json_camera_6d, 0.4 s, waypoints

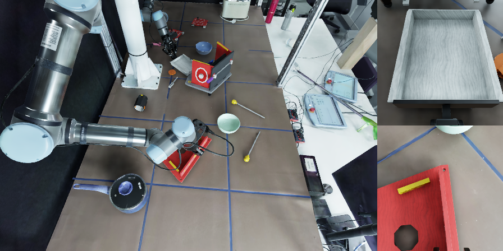R 23 123 996, 14 39 91, 76 54 -35, 32. L -116 -541 1575, 34 79 52, -71 58 -41, 27. Camera 1024, 1 -57 -82
{"right": {"position": [0.023, 0.123, 0.996], "rotation": [0.630, -0.744, 0.221, 0.763, 0.542, -0.352], "gripper": 0.032}, "left": {"position": [-0.116, -0.541, 1.575], "rotation": [0.620, 0.224, -0.752, -0.706, 0.577, -0.410], "gripper": 0.027}}

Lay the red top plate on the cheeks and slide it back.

{"right": {"position": [0.023, 0.127, 0.999], "rotation": [0.540, -0.803, 0.253, 0.831, 0.462, -0.309], "gripper": 0.032}, "left": {"position": [-0.115, -0.541, 1.576], "rotation": [0.618, 0.225, -0.754, -0.707, 0.577, -0.408], "gripper": 0.000}}
